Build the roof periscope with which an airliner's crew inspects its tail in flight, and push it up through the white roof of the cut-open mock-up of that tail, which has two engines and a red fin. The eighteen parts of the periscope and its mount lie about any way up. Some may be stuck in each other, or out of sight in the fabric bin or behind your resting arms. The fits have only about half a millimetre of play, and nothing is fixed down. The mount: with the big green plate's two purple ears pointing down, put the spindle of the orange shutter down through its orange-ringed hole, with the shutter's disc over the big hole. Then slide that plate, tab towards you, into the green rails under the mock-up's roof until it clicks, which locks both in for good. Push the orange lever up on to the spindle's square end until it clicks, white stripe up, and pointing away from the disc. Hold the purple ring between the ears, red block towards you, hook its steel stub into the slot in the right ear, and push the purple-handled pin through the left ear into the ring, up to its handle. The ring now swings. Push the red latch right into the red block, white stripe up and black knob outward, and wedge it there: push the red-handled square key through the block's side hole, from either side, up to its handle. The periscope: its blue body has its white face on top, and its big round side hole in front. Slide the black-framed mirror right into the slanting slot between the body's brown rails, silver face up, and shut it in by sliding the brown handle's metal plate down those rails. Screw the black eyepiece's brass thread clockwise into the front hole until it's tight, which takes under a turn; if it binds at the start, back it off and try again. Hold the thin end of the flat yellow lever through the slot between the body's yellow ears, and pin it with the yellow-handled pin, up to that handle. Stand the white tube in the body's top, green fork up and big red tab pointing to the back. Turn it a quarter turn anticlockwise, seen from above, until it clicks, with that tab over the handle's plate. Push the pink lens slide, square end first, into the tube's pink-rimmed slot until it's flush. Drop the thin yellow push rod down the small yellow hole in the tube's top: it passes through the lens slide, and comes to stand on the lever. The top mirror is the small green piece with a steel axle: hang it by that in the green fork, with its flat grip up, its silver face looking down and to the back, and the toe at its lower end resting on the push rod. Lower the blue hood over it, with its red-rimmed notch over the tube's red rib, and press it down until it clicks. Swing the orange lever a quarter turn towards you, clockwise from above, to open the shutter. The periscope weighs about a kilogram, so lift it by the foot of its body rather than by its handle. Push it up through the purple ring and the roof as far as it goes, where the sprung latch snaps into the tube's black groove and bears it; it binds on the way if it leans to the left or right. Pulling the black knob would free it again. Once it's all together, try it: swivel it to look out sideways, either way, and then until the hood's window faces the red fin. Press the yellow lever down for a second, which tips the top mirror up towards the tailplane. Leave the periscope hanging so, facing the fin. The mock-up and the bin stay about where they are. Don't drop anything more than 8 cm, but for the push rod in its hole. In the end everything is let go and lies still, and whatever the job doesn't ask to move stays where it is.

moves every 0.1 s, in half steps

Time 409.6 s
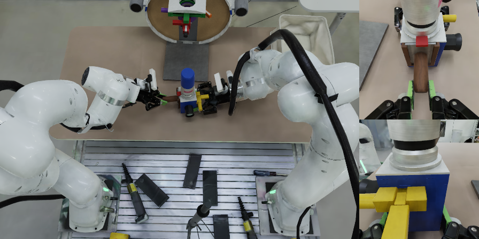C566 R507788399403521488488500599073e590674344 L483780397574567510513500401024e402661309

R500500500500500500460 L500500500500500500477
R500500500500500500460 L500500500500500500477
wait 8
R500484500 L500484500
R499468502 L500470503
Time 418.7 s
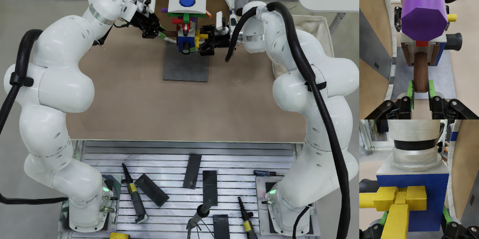C566 R507759455402521507507500600073e590679353 L483751458575566495494500400024e415671348

R496484499 L500486500
R497484500 L500486500
R497484500 L499484502
R496484499 L499486502
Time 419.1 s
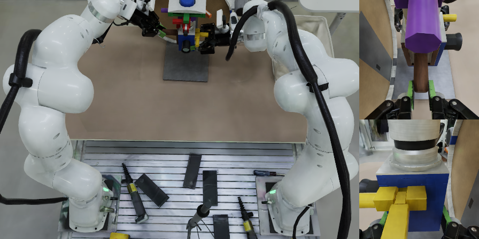C566 R507756455402521507507500600073e590678352 L483748458575566495494500400024e414671348

R496486499 L499486502
R496484499 L500486500
R496484499 L500486500
R497484500 L500486500
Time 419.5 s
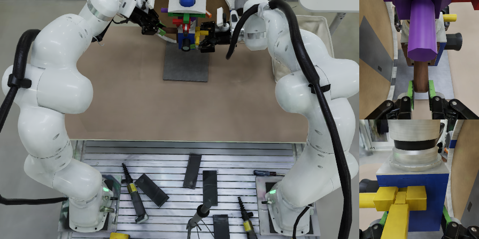C566 R507753455402521507507500600073e591677351 L483745458575566495494500400024e414671347

R496484499 L499486502
R496484499 L499486502
R496484499 L499486502
R497484500 L499484502
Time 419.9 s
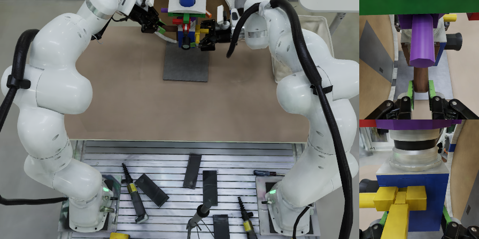C566 R507751455402521507507500600073e591677350 L483743458575566495494500400024e414670347

R497484500 L499486502
R496486499 L499486502
R496484499 L499486502
R496482499 L499484502
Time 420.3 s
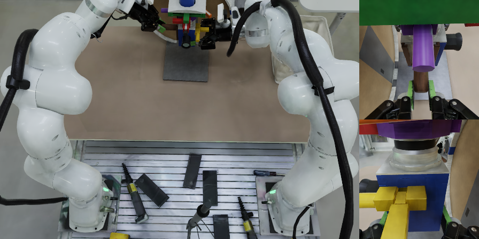C566 R507749455402521507507500600073e592676349 L483741458575566495494500400024e414670346

R496482499 L499484502
R496480499 L497482500
R496484499 L499486502
R496486499 L499486502
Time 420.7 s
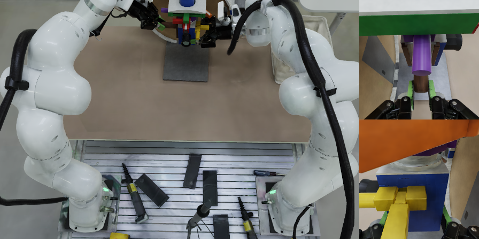C566 R507746455402521507507500600073e592675348 L483738458575566495494500400024e413670346

R496484499 L499484502
R496484499 L499486502
R497486500 L499488502
R497486500 L499486502
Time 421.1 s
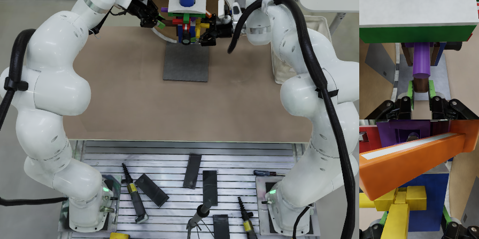C566 R507743455402521507507500600073e593675347 L483735458575566495494500400024e413670345

R496484499 L499486502
R496488499 L499490502
R496492499 L499492502
R494492501 L499492502
R494492501 L499492502
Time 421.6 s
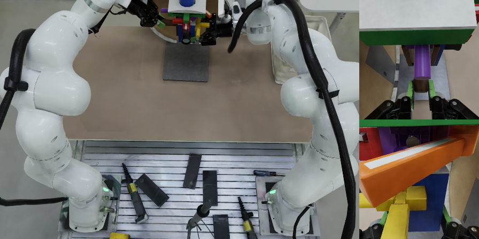C566 R507743455403521507507500600073e593674346 L483734458574567495494500400024e413669345

R494492501 L499494502
R494492501 L499494502
R500500500 L500500500
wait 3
R500504500 L500504500
R499508502 L501506498
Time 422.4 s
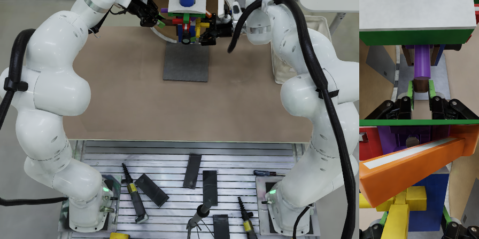C566 R507743455402521507507500600073e593674347 L483734458574567495494500400024e413669345

R499512502 L500512500
R499516502 L502516501
R499520502 L502520501
R499522502 L502522501
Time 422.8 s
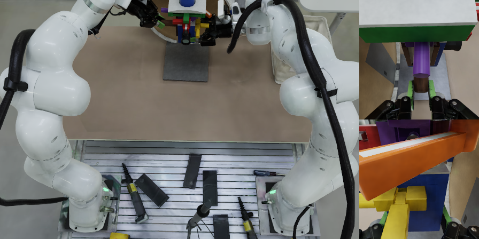C566 R507744455402520507507500600073e592675347 L483735458575566496494500400024e413669345

R500520500 L502520501
R500516500 L502516501
R500514500 L500514500
R500514500 L500514500
R500514500 L500514500
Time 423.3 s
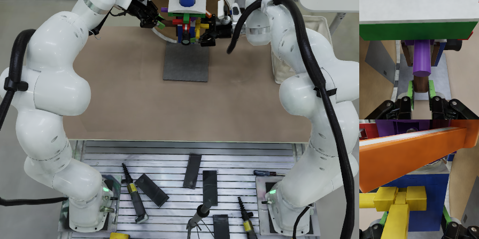C566 R507744455402520507507500600073e592675348 L483736458575566496494500400024e413669345

R500514500 L500514500
R500514500 L500512500
R500514500 L500512500
R500506500498500499515 L500504500
R500500500500500500515 L500498500
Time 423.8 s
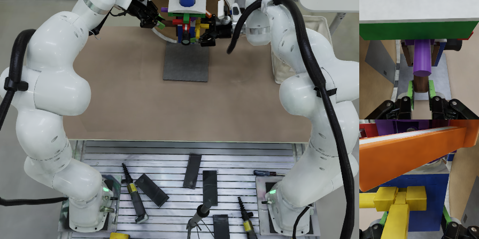C566 R507744455402520507507500600075e592675348 L483736458575566496494500400024e413669345

R500500500500500500515
R503502502500502500509
R506504502
R506504502
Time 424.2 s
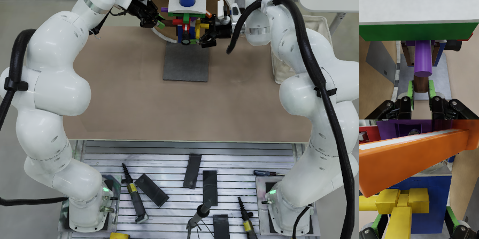C566 R506744455402519506506500600087e592675348 L483736458575567496494500400024e413669345

R504504501
R505504503
R504504501
R502500501
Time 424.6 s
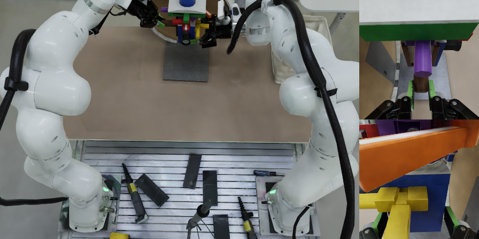C566 R507744455402519507507500600087e593675347 L483736458574567496494500400024e413670345

hold
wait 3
R528502498
R558502497
R580492491
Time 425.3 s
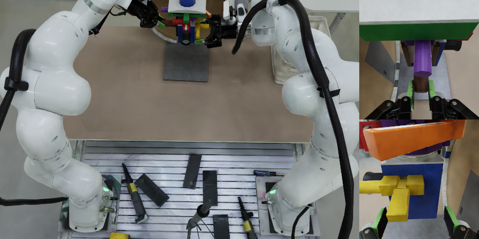C566 R514744455402520508508500600087e594674346 L483736458574567496494500400024e413670345

R574482486500498497500
R545486488
R538476488498498496500
R546468486498498496500
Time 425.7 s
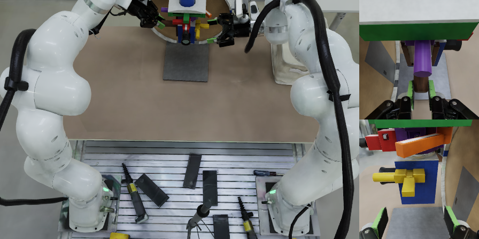C566 R525740453403522507507500600087e599671343 L483736458574567496494500400024e413670345

R560454484499500494500
R541466487
R517462490498498496460
R506450495498498496460
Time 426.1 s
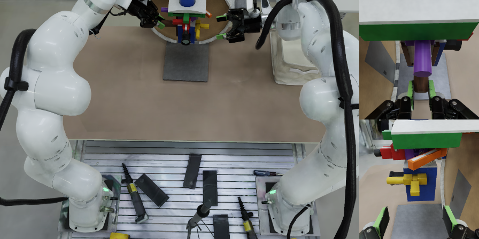C566 R532734451403524507507500600084e602668338 L483736458574567496494500400024e413670345

R512424496500500497460
R511454495500500497460
R504494498498500499460
R498512503500498500460
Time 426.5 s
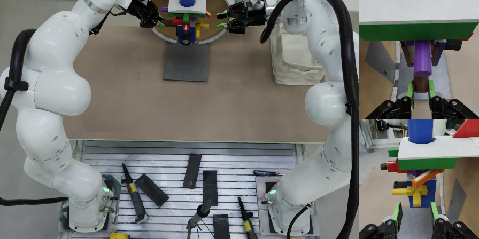C566 R533724450404526507507501600041e604667333 L483736458574567496494500400024e413669345

R499502502502500501460 L501500491500490500490
R502496501500500500463 L500500483500480500490
R502500501500500500473 L500500476500474500490
R500500500500500500482 L502500477500474500490
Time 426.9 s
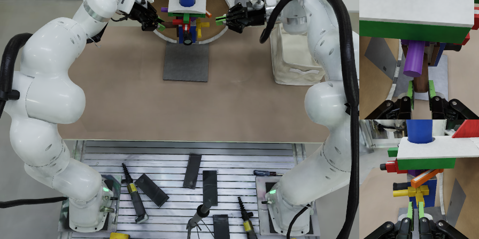C566 R533724451404526507508501600004e604667334 L483736455574567505507499400024e411666338

R500500500500500500492 L502500480500476500490
L502500480503476500490
L503500478503474500490
L505500479500474500490
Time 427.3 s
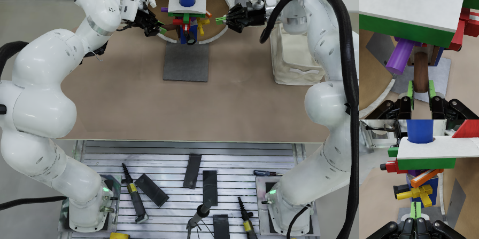C566 R533724451404526507508501600000e604667334 L483736452572567518525500403024e408663328

L505500479500474500490
L507500480500476500490
L507500480501476498490
L507500480500476500490
